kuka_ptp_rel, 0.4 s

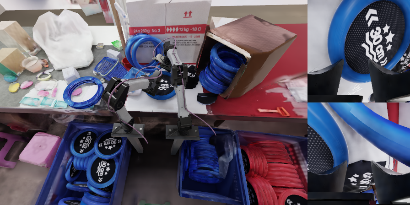R joints 12 147 141 -65 -1 -59, 546 -105 54, 31 8 -95, 90 -35 27, 55. L joints -36 88 53 -32 -24 -97, 301 15 63, 53 11 -84, 78 -44 44, 56. Camera -299 -40 866, 52 6 -85, 5 -100 -4

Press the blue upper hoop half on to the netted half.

R: PTP_REL {A1 -0.59, A2 -3.60, A3 2.55, A4 -5.89, A5 0.31, A6 -0.72}
R: GRIP(56.1)
L: PTP_REL {A1 -0.13, A2 -1.04, A3 3.14, A4 -4.19, A5 -0.05, A6 -0.13}
